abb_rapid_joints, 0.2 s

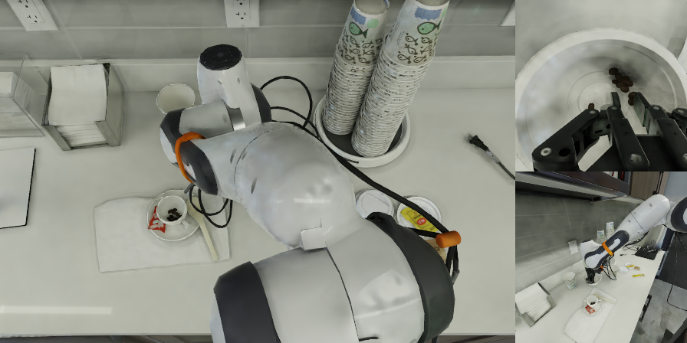R joints 19 51 6 -82 -5 132 -4, 655 293 19, -3 0 -100, -51 86 1, 24. Camera 204 157 893, 44 7 -89, 14 -99 -1
MoveAbsJ [19.2,50.8,5.8,-81.7,-5.3,131.6,-3.7], vmax, fine, tool0;
g_MoveTo 23.8;

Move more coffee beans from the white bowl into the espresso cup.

MoveAbsJ [19.5,50.6,5.2,-83.2,-6.2,134.5,-3.5], vmax, fine, tool0;
